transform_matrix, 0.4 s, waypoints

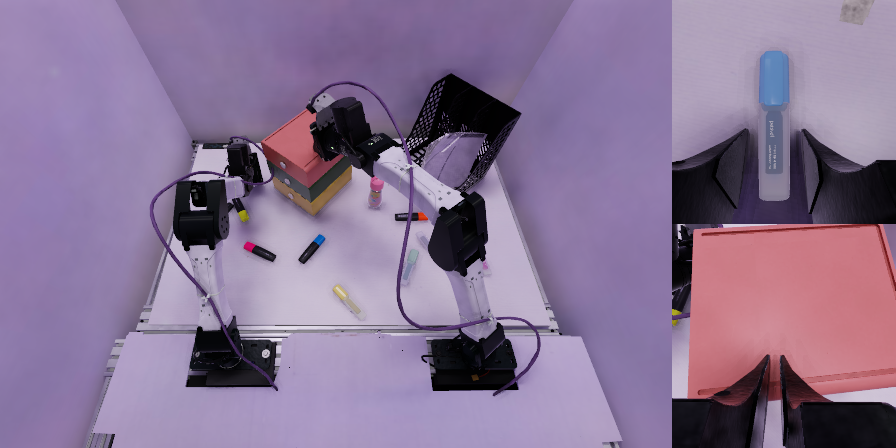R 500 89 246, 66 63 -40, 69 -72 0, 8. L 598 348 19, 82 18 -54, 21 -98 -1, 43. Camera -127 20 854, 52 2 -85, 0 -100 -2
right matrix: 0.294 0.690 0.662 0.500 0.276 -0.724 0.632 0.089 0.915 -0.003 -0.403 0.246; gripper: 0.008
left matrix: 0.528 0.215 0.821 0.598 0.110 -0.977 0.184 0.348 0.842 -0.007 -0.540 0.019; gripper: 0.043

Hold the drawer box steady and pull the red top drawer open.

right matrix: 0.313 0.689 0.653 0.499 0.292 -0.724 0.624 0.086 0.904 -0.004 -0.428 0.237; gripper: 0.007
left matrix: 0.537 0.207 0.818 0.595 0.113 -0.978 0.173 0.349 0.836 0.000 -0.549 0.031; gripper: 0.042
